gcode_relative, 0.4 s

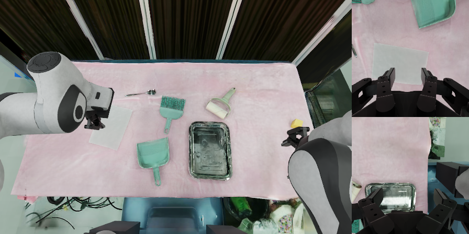R 307 -331 300, -1 2 -100, -100 0 1, 85. L 458 269 202, 2 -2 -100, -100 6 -2, 45. Camera 195 -17 850, 39 2 -92, 4 -100 -1

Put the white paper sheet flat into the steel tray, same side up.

T1 G91 G1 X-8.2 Y-27.2 Z0.0
T2 G91 G1 X44.3 Y5.9 Z-39.4 A0.1 B-0.1 C-2.0 S37.3
